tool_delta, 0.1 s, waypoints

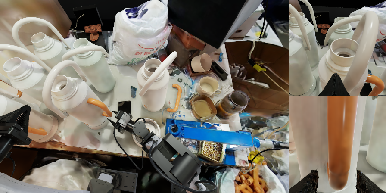R -205 649 209, -88 -2 47, 47 -1 88, 44. L -361 341 134, 6 28 96, 100 -2 -5, 0. Camera 781, -5 90 44, 100 6 0

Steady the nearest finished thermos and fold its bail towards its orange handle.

R490502511497496501501 L500500501500500500500
